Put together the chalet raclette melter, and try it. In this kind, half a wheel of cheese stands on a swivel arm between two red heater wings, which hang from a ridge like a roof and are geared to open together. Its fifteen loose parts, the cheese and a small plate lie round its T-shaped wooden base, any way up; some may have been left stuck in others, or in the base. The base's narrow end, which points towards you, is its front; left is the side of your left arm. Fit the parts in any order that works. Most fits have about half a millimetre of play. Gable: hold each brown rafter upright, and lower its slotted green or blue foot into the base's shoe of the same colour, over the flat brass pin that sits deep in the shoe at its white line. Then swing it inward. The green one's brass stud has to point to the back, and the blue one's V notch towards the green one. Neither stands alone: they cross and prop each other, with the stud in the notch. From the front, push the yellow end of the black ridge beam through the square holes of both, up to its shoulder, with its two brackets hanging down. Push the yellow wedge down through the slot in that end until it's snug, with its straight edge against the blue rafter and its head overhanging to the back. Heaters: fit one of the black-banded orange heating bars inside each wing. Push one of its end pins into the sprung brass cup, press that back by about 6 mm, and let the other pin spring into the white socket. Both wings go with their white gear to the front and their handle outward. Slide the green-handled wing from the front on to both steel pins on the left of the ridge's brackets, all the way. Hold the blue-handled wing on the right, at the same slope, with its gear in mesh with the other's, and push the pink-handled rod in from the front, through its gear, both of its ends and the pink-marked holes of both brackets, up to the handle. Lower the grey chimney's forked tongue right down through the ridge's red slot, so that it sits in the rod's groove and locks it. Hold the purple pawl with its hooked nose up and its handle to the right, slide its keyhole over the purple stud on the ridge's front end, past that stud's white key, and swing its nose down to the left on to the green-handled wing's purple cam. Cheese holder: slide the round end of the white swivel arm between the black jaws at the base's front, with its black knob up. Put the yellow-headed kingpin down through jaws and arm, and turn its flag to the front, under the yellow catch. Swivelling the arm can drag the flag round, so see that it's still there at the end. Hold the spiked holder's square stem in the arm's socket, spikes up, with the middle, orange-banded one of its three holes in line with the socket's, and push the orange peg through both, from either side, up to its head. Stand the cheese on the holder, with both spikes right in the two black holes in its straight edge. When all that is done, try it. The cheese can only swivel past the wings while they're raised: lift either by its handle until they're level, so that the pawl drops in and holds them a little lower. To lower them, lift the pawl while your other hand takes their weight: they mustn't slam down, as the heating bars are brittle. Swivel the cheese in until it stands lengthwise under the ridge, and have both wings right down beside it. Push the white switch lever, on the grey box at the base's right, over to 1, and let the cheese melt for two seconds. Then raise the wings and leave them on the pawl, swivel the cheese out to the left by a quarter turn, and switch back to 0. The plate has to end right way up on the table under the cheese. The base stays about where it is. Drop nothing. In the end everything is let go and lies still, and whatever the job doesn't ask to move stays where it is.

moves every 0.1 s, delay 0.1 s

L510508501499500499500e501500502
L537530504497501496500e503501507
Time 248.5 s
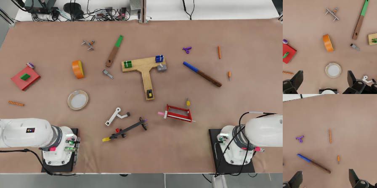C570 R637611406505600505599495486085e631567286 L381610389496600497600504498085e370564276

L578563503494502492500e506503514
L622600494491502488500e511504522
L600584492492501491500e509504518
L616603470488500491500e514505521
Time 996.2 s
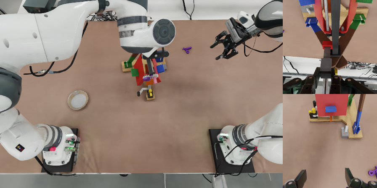C570 R593669373451587494482497598073e651566268 L504649387495576565401505486022e401577294

L501520500
L501520500
L501519500
L501520501
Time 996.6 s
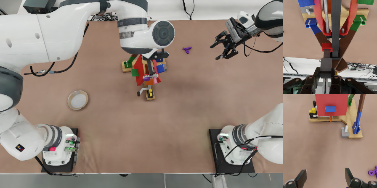C570 R593669373451587494482497598073e651566268 L504652387495576565401505486022e401577294

L501520501
L501519501
L501519501
L501519500
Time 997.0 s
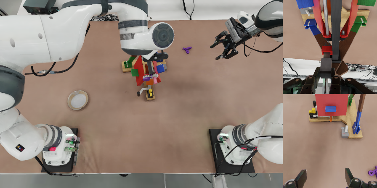C570 R593669373451587494482497598073e651566268 L504654387494576564401505486022e402577295

L501519500
L501518500
L501518500
L501517500
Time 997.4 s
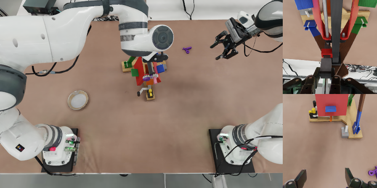C570 R593669373451587494482497598073e651566268 L504656387494576564401505486022e402578295

L501516500
L501514500
L500500500500500500490
L500500500
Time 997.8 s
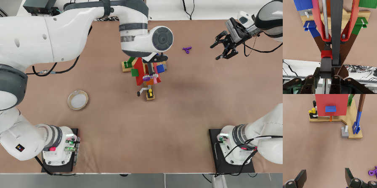C570 R593669373451587494482497598073e651566268 L504658387494576564401505486022e402578296

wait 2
L501500500499499501490
L502501500498498502490
L503502499498498502490
L503503498498498502490
L502503497498498502490
L501504497498498502490
L500505497498498502490
L499505497498498502490
L499506499498498502490
L498506500498498502490
L500506501498498502490
L501506501498498502490
L502506500498498502490
L503506499498498502490
L502505499498498502490
L501505499498498502490
L501504499498498502490
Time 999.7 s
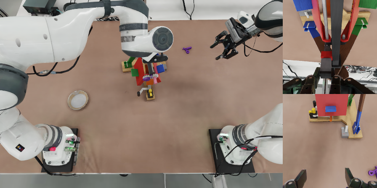C570 R593669373451587494482497598073e651566268 L504658387494577564401504486022e402578296

L501504499498498502490
L501504499498498502490
L501504499498498502490
L501504499498498502490
L501504499498498502490
L501504499
L501503499
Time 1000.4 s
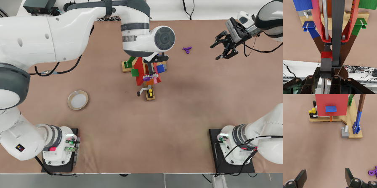C570 R593669373451587494482497598073e651566268 L504658387492577564401503484022e403579297

L500502498
L500501498
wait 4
L500500499
L500499500
L500499500500500500522
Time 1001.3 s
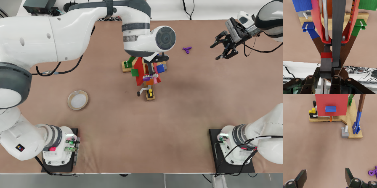C570 R593669373451587494482497598073e651566268 L504659387492577563401503484022e404580297

L500499500500500500522
L500500500500500500522
L501499501501500500515
L502498502
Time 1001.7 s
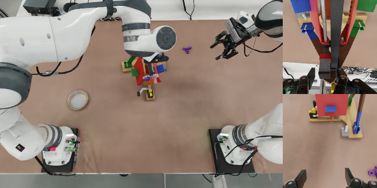C570 R593669373451587494482497598073e651566268 L504660386490578562401501483043e404580297

L503497503
L503497504
L503497504
L503497504
L503497504
L503496504
L503496504
L504492500
L504487496
L505479490
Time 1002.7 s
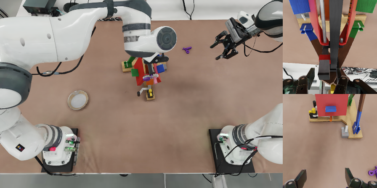C570 R593669373451587494482497598073e651566268 L504660386490578562401501483044e404580297

L505471485
L503465481
L502461478
L500469484
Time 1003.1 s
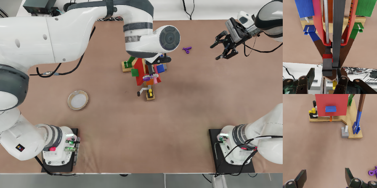C570 R593669373451587494482497598073e651566268 L506655381491578562401501483044e403579296

L498478491
R506499513502500495460 L485487499501501499500
R512499526504500489460 L472492504
R517500539505499483460 L459493507499501499500
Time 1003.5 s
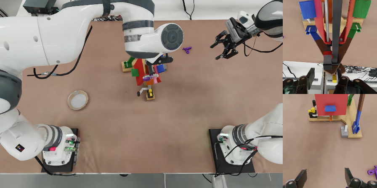C570 R594669375452588495482495598065e650566269 L505650378490578561401501483044e402577293

R517502547505499480468 L451492509
R513504544504499481482 L453491508500501498500
R509511545502499480494 L452491506
R507516546501498480500 L453492504501501498500
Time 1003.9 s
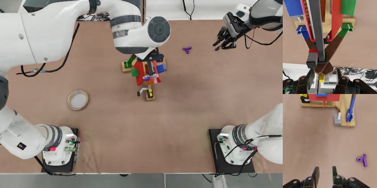C570 R599669386466594500479493598025e642565275 L494650381489581558402500482044e396573290

R507519548501498480500 L453493504500502497500
R504524547500497482500 L450493505500502497500
R502529545499496484500 L448492506500502497500
R500532544498495486500 L446492506501501497500
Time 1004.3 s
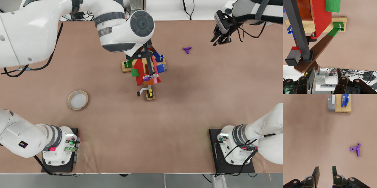C570 R601675398483599501476495597025e627567285 L482651382490582556402500483044e389569285

R498525533498496490500 L458491504502501497500
R496527531497496493500 L458492503501501497500
R494529529496496496500 L457492503501501497500
R493532530495496498500 L452492505500501497500
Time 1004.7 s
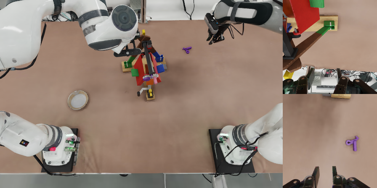C570 R601684408496600501472498596025e613573296 L470651384490584554402500482044e384566279

R495526524496497499500 L460492504501501497500
R493529524496497500500 L458491504501501497500
R490532524495497502500 L457492503501501497500
R487535526495497504500 L453492504501502497500
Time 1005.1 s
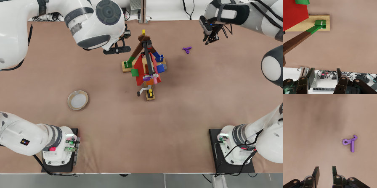C570 R599693415498600498468501595025e605580305 L459651386490585551402499482044e380565274

R490528522495498503500 L461492504502501497500
R490530524496499505500 L459491504502501497500
R488531526496500508500 L458491503501501497500
R486533529496500510500 L453492504501501496500
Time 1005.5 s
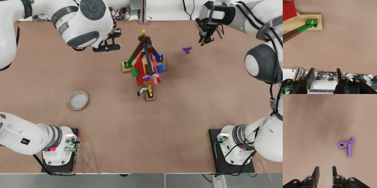C570 R597703421497600495467503594025e601588314 L448651388490587549402499483044e376564270

R490526524496500509500 L461491504502501496500
R491524529497501511500 L458491504502501496500
R490522533498503514500 L456491503501501497500
R489522538498504517500 L452492504501501497500
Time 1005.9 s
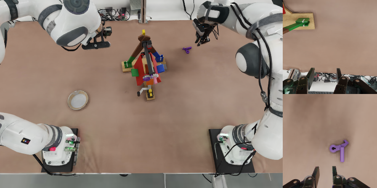C570 R595712428489599493468503595025e602597323 L437651390491588547401499483044e373564266

R493515529498503513500 L448491505501501497500
R495509519498501509500 L447492505501501496500
R494502510499500506500 L450492504501501496500
R490498504499500505500 L462492502502500496500
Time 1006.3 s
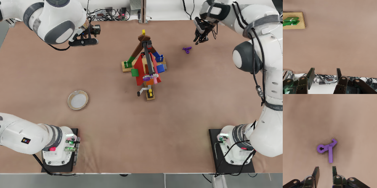C570 R595717436479598493471500596025e605604330 L423651392491590543401498483044e370563263

R490496501499500504500 L469492501502500497500
R492496501499500504500 L474492500503501497500
R494496500499500504500 L476492501503501497500
R494497500499500504500 L476492501503501497500
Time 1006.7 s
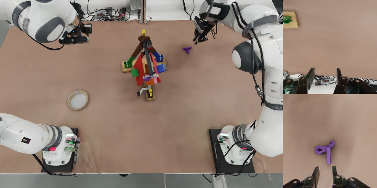C570 R594717437478597494470500595025e606605330 L414651393491590542401498483044e368563262

R495497500499500504500 L479492501503500497500
R494497500499500503500 L482492500503500497500
R495497500499500503500 L484492500503500497500
R495497500499500503500 L485492499503501497500
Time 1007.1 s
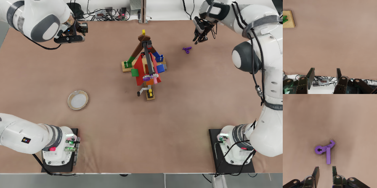C570 R594717437478597494470500595025e606605330 L409651394492591541401498483044e367563261

R495497499499500503500 L485492499503501497500
R495497499499500503500 L485492499503500497500
R495497499499500503500 L487492499504500497500
R495497499499500503500 L490492498504500497500
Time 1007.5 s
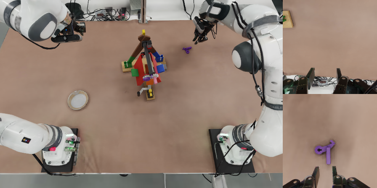C570 R594717437478597494470499595025e606605330 L406651395492591540401499483044e366563261

R495497499499500503500 L493492498504500497500
R495497499499500503500 L494492498504500497500
R497497500499500503500 L494492498504500497500
R499498500 L494492498504500497500
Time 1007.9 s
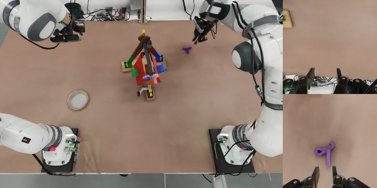C570 R593717436477597493470500596025e606605330 L406651394492591540401499483044e366563260

L494492498504500497500
L494493498503501498500
L496496497
L499498498
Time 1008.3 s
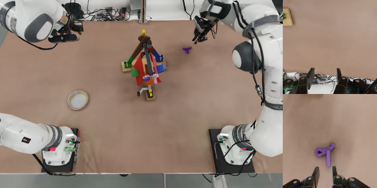C570 R592716436476597493470500596025e606605331 L404649394494590542401501483044e365564259

hold
L503501501
L503501502
L503500502
